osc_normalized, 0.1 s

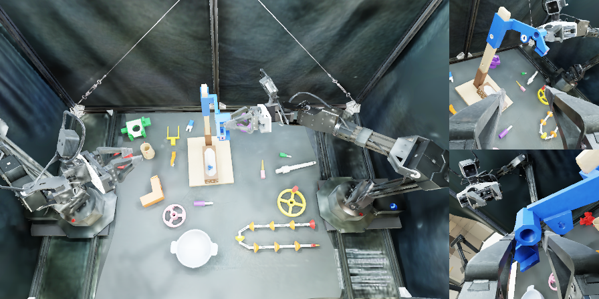R 151 -31 367, -9 100 1, 72 7 -69, 26. L 36 202 408, 57 -77 -27, -62 -63 46, 45. Camera -251 -6 1043, 43 -2 -90, -2 -100 2

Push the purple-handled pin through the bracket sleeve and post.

[0.000, 0.000, 0.000, 0.001, 0.005, 0.005, 0.24, 0.004, -0.003, -0.014, 0.012, 0.000, -0.006, -0.50]
